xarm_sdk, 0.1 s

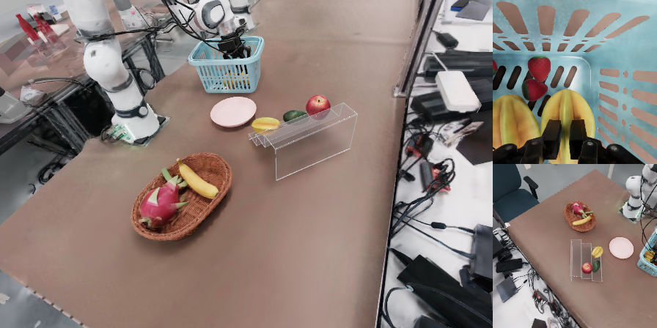R 301 431 77, 21 4 -98, 96 20 21, 9. Camera 880 -591 706, -38 57 -73, 90 41 -15
arm.set_servo_cartesian([300.9, 431.2, 76.7, 167.9, 0.2, 102.0])
arm.set_gripper_position(126)

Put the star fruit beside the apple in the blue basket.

arm.set_servo_cartesian([301.1, 431.3, 76.8, 167.8, 0.2, 102.0])
arm.set_gripper_position(51)
